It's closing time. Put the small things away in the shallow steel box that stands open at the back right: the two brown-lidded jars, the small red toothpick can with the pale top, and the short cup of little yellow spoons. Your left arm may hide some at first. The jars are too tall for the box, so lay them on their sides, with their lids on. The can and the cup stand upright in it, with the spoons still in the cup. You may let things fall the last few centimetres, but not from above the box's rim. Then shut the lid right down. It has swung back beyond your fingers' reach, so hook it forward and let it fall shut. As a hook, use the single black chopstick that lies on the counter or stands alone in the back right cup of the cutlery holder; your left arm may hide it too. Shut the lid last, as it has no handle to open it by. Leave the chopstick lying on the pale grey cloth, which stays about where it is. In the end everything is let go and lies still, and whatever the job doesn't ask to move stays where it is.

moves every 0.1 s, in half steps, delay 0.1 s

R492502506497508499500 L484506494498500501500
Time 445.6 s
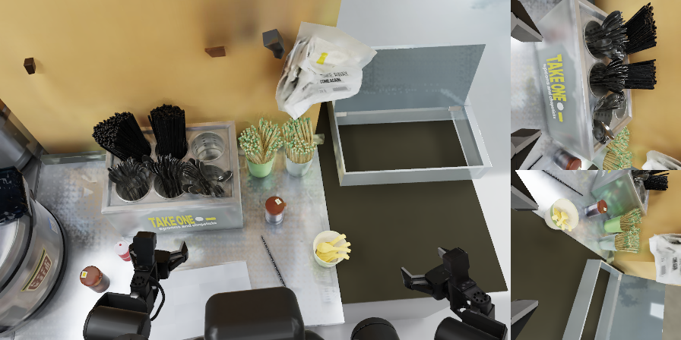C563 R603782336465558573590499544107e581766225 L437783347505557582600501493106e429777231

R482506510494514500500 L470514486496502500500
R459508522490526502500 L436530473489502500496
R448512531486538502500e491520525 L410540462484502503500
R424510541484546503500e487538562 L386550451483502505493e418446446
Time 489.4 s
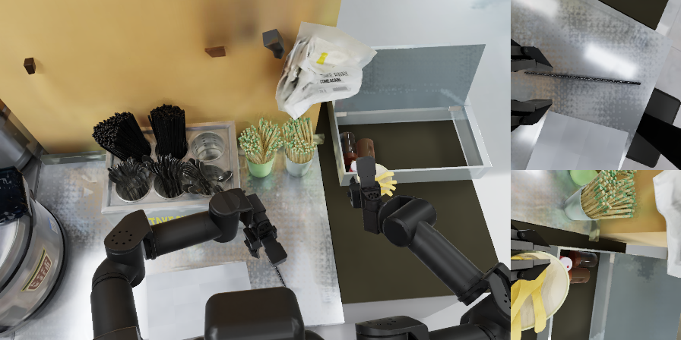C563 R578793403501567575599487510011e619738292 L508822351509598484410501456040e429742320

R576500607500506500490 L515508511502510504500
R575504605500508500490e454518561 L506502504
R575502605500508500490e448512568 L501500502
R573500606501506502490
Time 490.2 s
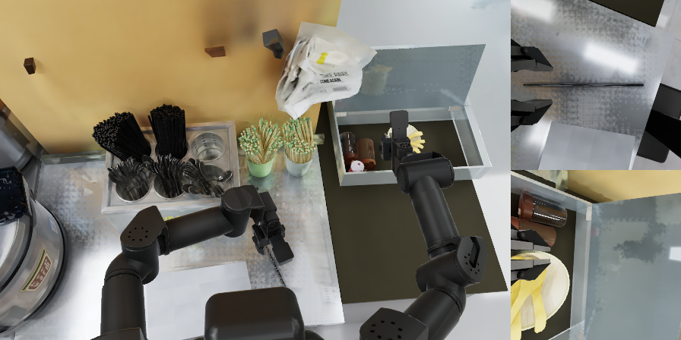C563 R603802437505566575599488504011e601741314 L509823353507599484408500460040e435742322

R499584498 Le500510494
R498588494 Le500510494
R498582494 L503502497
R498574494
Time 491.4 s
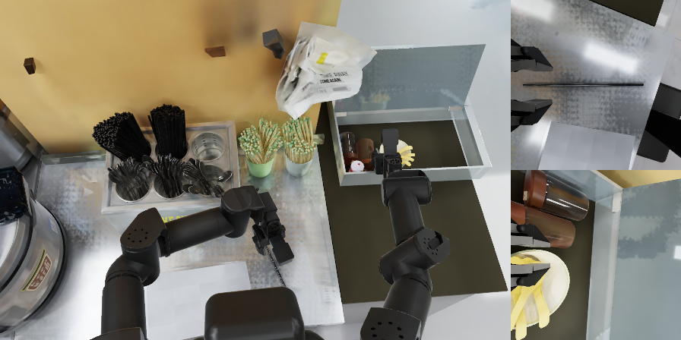C563 R603824438506566575599487504023e585746322 L509823352507599484408500460040e435743321

R499504498
R503506497
R499504498
R496502500
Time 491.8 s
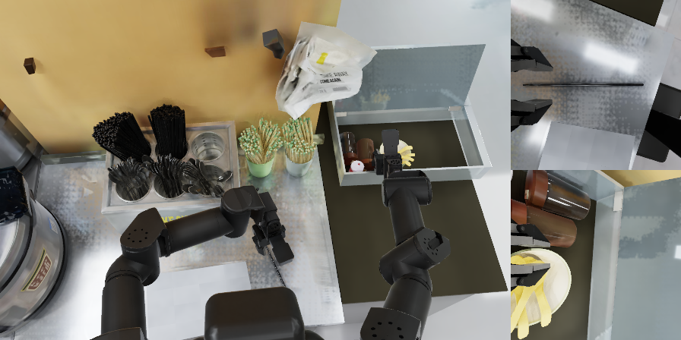C563 R603825437506566575599487503023e585746322 L509823352507599484408500460040e435743321

R496502500
R496502500
R496502500
hold
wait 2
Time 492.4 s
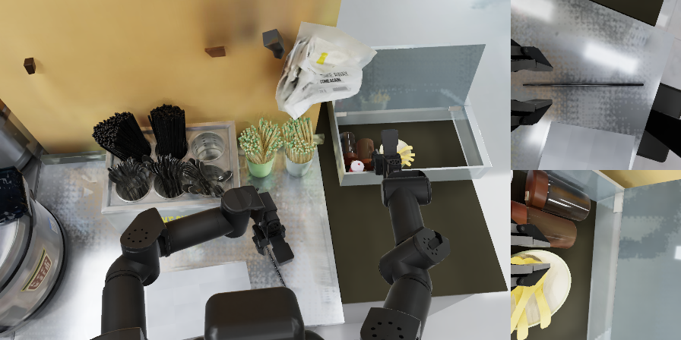C563 R603825437506566574599487504023e585746322 L509823352507599484408500460040e435743321

hold
L505508491
L508518483
L517536464500500500491
L525548450500500500491
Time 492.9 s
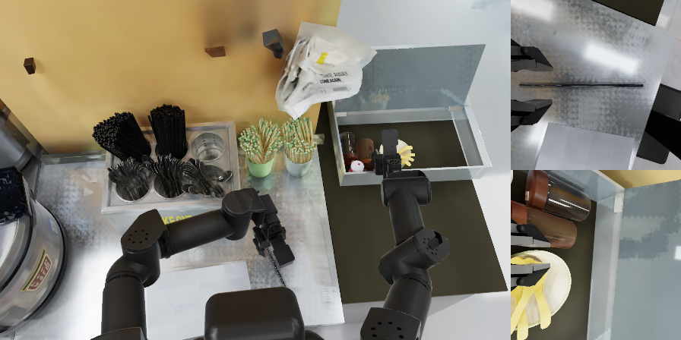C563 R603825437506566574599487504023e585746322 L511826350507599485409500459038e436745320

L528554443497502499488
L525556446498502501492
L514548466498502501492
L507540480498502501495
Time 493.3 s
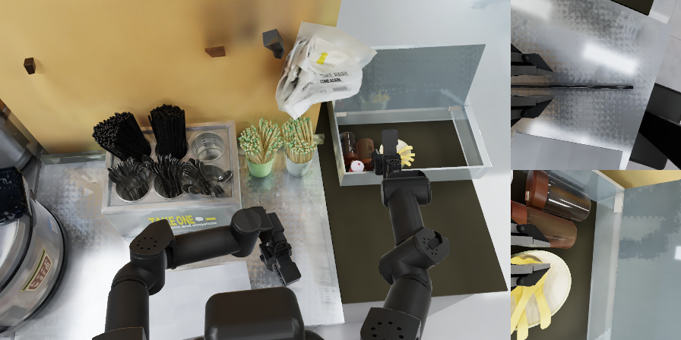C563 R603825437506566574599487504023e585746322 L515837341507598484408500460025e438750317

L500530496500500500495
L502526495
L499516498500502500477e509514490
L501506497499502503478e506510493
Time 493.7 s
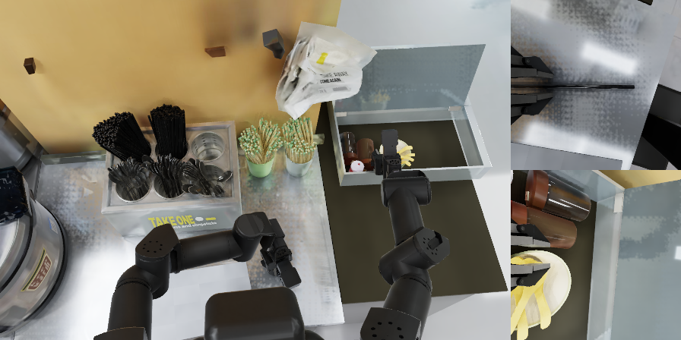C563 R603825437506566574599487504023e585746322 L515841341507599485408500460008e440752316

L503502497498500501488
L503502497500500500495
L500502496500500500495
L500502496500500500495
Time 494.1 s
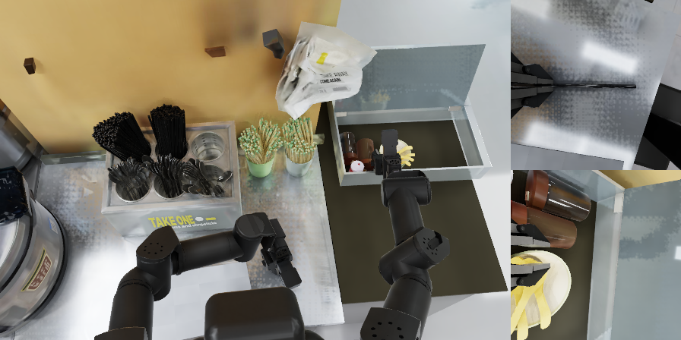C563 R603825437506566574599487504023e585746322 L515841341507599485408500460005e440753315

L499490498
L499476498
L500454500
L502438504
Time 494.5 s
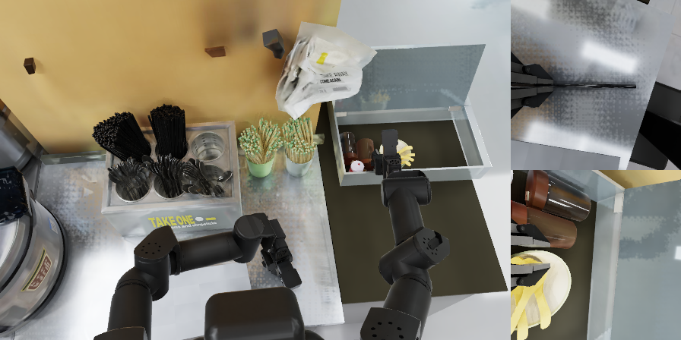C563 R603825437506566574599487504023e585746322 L515837340506599484408500460005e439752316

L502446504
L502462504
L501482502
L501492502
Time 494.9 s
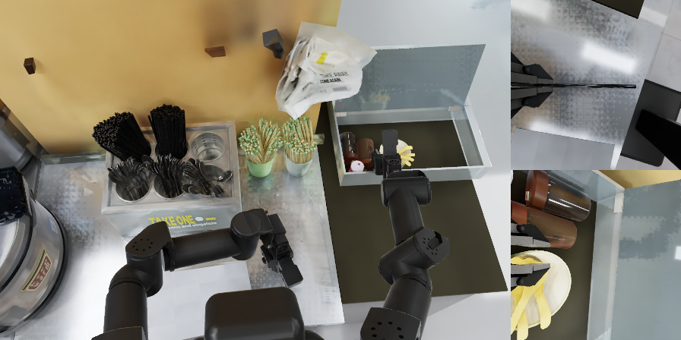C563 R603825437506566574599487504023e585746322 L515830340507599485408500460005e436750317

hold
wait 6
R501482497 L494496500498494494495
R500464496 L489492500495490489495
R498430486501498502500 L478486500492478477495
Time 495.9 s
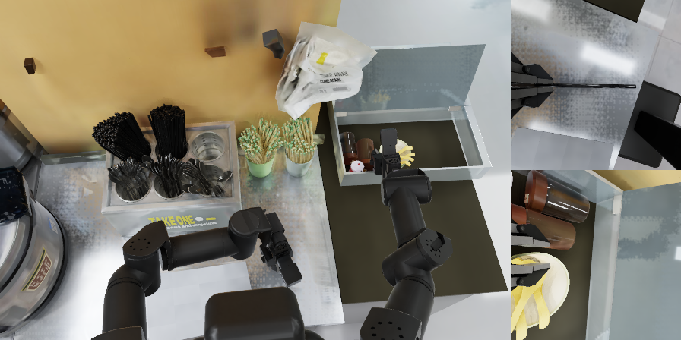C563 R602822437506567574599486504023e590746319 L514828341511598484410503457005e431750315

R492408475 L475480498490470467495
R458416448502486506500 L461474501490464461495
R425440421502476510500 L461470499488460457495
R412464400499474509500 L456470499486458456495
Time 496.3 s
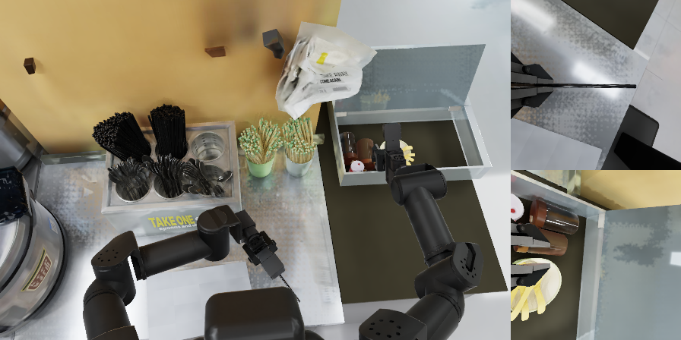C563 R593806428497566575599491513023e606744307 L508823341541590484427522435005e415752307

R414466400499474509500e555500420 L455470497486458456495
R410466399499474509500e545496427 L455470497488458455495
R412464400500474511500 L455470497488458455495
R412464400499474509505 L455472497486458456495
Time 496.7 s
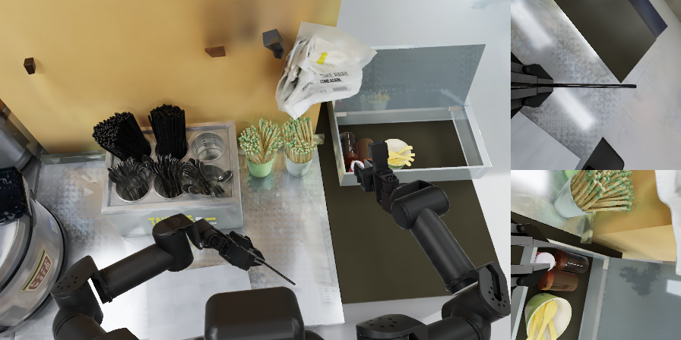C563 R572798405476565572594498533024e618741292 L499815342574567495464534413005e397753290

R413464402499474509505 L454472500486458456495
R411464403499474509505 L454472498486458456495
R413464402499474509500 L454474498487458458495
R411464403499472509500e521476463 L458480498489464463495
